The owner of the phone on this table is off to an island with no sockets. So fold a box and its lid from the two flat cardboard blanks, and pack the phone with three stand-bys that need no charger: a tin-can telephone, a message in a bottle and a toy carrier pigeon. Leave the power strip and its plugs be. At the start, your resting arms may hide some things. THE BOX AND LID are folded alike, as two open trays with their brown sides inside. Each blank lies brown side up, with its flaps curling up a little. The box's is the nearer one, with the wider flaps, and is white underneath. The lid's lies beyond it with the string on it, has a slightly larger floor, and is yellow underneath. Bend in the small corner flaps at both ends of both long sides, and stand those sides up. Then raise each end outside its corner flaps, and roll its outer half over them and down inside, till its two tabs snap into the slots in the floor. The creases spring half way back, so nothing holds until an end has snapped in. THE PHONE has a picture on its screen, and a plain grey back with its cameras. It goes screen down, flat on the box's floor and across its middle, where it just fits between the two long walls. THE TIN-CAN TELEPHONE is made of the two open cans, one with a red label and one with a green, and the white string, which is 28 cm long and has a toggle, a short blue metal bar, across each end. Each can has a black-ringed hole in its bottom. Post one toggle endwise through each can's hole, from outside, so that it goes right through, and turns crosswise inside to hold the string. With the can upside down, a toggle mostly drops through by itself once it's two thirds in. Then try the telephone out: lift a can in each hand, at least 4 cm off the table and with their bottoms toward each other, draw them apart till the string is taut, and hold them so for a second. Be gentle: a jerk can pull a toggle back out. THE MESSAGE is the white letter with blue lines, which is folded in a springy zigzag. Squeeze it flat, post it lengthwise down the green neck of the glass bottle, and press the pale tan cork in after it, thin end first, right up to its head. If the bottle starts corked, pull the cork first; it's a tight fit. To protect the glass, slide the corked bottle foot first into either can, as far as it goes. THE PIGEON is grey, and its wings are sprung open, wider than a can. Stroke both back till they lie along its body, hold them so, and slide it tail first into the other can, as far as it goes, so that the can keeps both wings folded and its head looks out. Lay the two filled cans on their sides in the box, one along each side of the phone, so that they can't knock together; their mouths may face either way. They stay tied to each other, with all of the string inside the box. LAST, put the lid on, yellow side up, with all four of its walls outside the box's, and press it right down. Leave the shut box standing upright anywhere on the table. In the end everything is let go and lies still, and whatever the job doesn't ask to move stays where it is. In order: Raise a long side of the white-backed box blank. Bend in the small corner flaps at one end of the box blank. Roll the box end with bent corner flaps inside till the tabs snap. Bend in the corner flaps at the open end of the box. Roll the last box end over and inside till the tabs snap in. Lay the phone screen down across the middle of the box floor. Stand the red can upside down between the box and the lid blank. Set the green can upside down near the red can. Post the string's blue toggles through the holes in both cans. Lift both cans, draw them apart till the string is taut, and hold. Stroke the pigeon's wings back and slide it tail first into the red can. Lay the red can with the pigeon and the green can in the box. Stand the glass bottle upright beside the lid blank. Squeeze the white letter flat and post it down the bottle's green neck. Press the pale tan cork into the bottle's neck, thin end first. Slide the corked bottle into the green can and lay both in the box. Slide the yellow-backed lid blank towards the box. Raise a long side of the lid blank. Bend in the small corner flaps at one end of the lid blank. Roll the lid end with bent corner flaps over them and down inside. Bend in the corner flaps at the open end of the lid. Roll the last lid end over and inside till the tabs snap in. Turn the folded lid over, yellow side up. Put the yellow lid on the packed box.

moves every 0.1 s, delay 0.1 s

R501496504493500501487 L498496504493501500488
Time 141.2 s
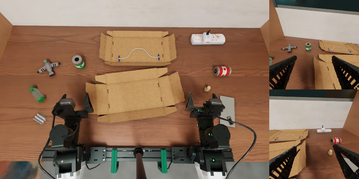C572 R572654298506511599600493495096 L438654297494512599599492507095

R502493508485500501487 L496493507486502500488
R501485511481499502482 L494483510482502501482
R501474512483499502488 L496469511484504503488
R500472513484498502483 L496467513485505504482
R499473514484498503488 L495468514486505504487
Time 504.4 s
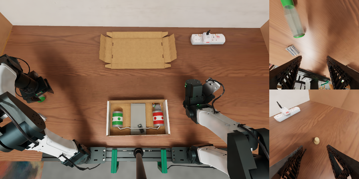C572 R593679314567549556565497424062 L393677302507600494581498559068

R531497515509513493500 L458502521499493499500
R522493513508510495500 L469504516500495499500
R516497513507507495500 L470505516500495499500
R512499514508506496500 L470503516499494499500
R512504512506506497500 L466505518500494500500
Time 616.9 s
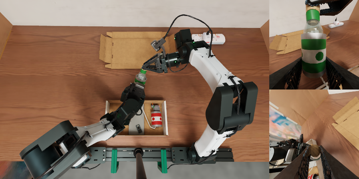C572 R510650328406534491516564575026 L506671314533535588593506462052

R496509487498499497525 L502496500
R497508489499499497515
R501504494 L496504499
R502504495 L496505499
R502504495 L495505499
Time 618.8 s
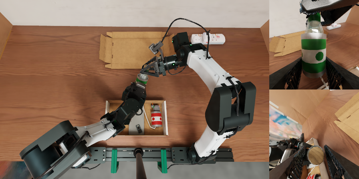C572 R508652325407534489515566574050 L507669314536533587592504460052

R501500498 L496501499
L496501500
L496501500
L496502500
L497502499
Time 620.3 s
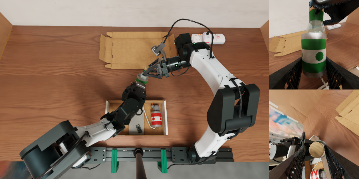C572 R515648322408537488519570569050 L507669314536533587592504460052

R529505526507505500500 L496502500
R528515530502509497500 L496502500
R530520532496512495500 L496502500
R533525535491515494494 L491492492494497501490
R533527536489517493494 L485482485488495501490
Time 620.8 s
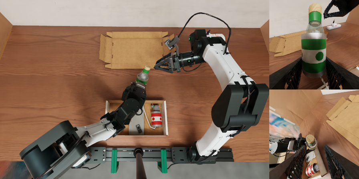C572 R525650331408540499528565571047 L506671312534538586591507460052

R531525533489516494500 L487467485489493496490
R532525532488517494500 L494458488492491491490
R533527534488518494500 L493466486489490492490
R532527532488517494500 L490477486488490493490
R533528532487517494493 L490482486488489493490
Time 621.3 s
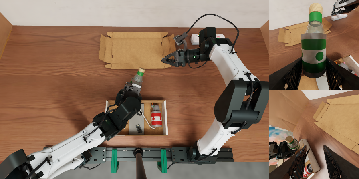C572 R535656341413547513545567559044 L499663305527555579594504465052

R534528534487518493493 L490486485487489493490
R533525534489517494500 L492490485487490493490
R535526534489518494500 L492493484487490493490
R536527535489519493500 L492494482486491493490
R535527533490518493500 L493496483486491494490
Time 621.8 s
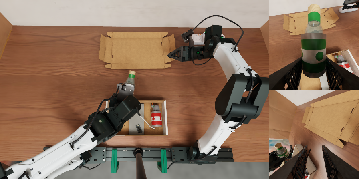C572 R546664353421556525561568540038 L491660296517572568597499478052

R536528533489518493500 L494496483486491494490
R538528534489519493500 L493498482485490494490
R537527533491518494500 L492499483485491495490
R536530533491519494500 L491501482485490495490
R536532534490519493500 L490503481484490496490
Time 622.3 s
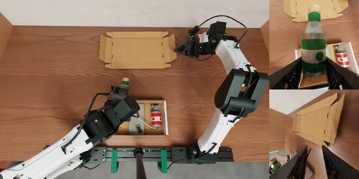C572 R556670363431564533572566521038 L487660288512583554599495485052

R533532531490518494500 L489505483485490496490
R521535527492513495500 L491510481486490496490
R511535522495509497500 L493513479488491496490
R503533519496506498500 L493515478489492498490
R502527513496505499500 L493515481491493499490
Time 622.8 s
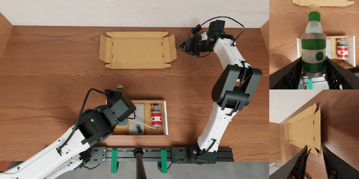C572 R562679372441570539578563505038 L483662281511591541599490495052

R501519509497503499500 L493520482492495501490
R502513507 L494522482494496502490
R504511507 L495522482495497503490
R504511507 L495520485496497503490
R504511507 L494518488497497503490
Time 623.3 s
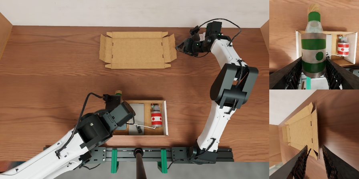C572 R562682373442571539578563502038 L483665275511593536599488499052

R503512506 L494517490498497503490
R503512506 L494517490498497502490
R503512503 L494517491498497503490
R503508504 L493515493498497503490
R502507504 L493513495499497504490
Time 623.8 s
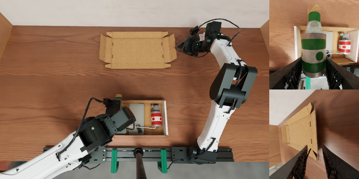C572 R562683374442572539578563501038 L483668273512593535599487500052

R502507504 L493511496499498504490
R502508503 L493511497499498504490
R502508503 L493511498499498504490
R502508503 L493511498499498504490
R502508503 L493511497499498504490
R502508503 L492511498499498504490
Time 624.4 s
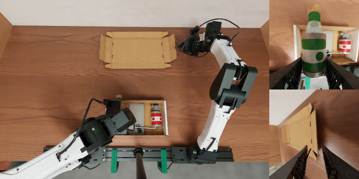C572 R562683374442572539578562501038 L483668272512593535599487500052

R502507503 L492511498499498504490
R502504502 L492511497499498504490
R501500502 L493511498499498504490
R501499501 L493511498499498504490
L493511498499498504490
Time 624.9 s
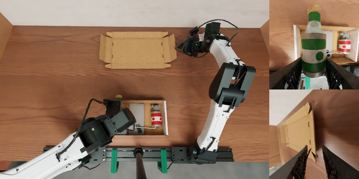C572 R562685375442572539578562501038 L483668272512593535599487500052

L493511498499498504490
L493511498499498504490
L492511498499498504490
L493509498499498504490
L496506499499498503490
L497505499
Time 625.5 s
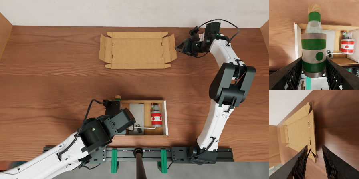C572 R562685375442572539578562501038 L482669272511593534599488501052

L497505499
L497505499
L497505499
L497505499
L497505499
L497504499
L498503499
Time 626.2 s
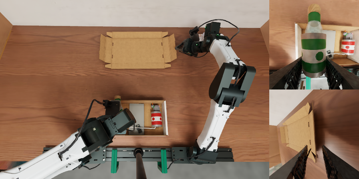C572 R562685375442572539578562501038 L482670272510593534599489502052

L498502499
L498502499
L500511496500501501490
L502519493
L502522492
L502518493500500500490
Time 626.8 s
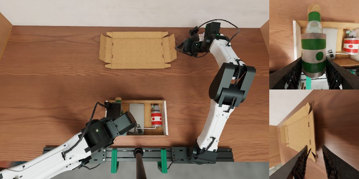C572 R562685375442572539578562501038 L482675270509594534600490500052

L501515497
L500512499
L499511500
L499510500
L500510500
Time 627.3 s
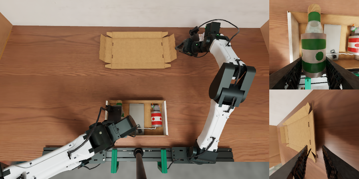C572 R562685375442572539578562501038 L483680269509593534599490500052

L499510500
L499509500
L499505500
L500502500
hold
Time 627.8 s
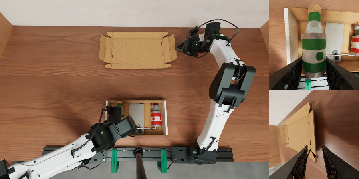C572 R562685375442572539578562501038 L482683269509593534600490501052

hold
L500504501
L500507501
L498508501
L498509500
L499509501
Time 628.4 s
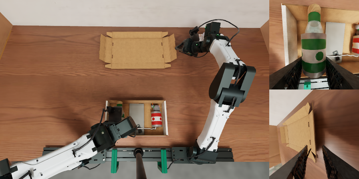C572 R562685375442572539578562501038 L483685269510593535599490501052

L498508501
L498508500
L498508501
L498508501
L498509500
